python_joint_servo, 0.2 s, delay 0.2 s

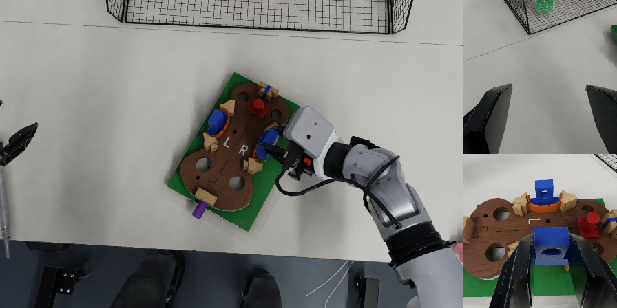R joints -72 -59 69 13 66 11 43, 340 -51 116, 23 83 -51, 96 -29 -4, 24. L joints 16 69 47 -12 -56 49 -37, 280 307 171, 82 -29 -50, -33 -94 0, 59. Camera 144 -33 823, 22 5 -97, 21 -98 0
right.servo_j([-1.254, -1.038, 1.205, 0.226, 1.149, 0.193, 0.757])
right.gripper.move(0.024)
left.servo_j([0.287, 1.206, 0.828, -0.217, -0.978, 0.849, -0.638])
left.gripper.move(0.059)

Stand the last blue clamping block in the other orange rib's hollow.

right.servo_j([-1.215, -1.055, 1.212, 0.178, 1.120, 0.148, 0.706])
right.gripper.move(0.012)
